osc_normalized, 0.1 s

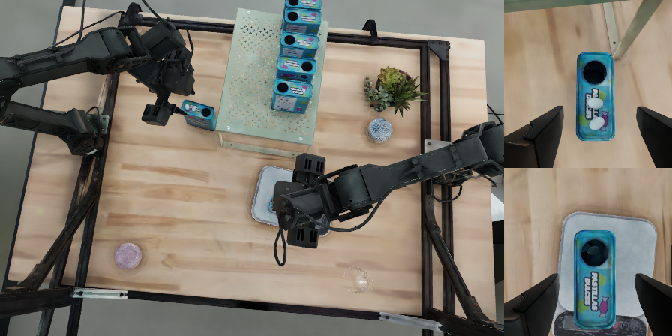R -126 -65 158, 5 35 -94, 100 -5 3, 54. L 96 198 132, -12 -48 -87, -98 21 2, 53. Camera -238 21 1010, 21 1 -98, 8 -100 1

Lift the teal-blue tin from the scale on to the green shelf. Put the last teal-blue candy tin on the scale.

[-0.005, -0.020, 0.004, 0.058, 0.004, 0.003, -0.34, 0.000, 0.000, 0.000, 0.000, 0.000, 0.000, -0.35]
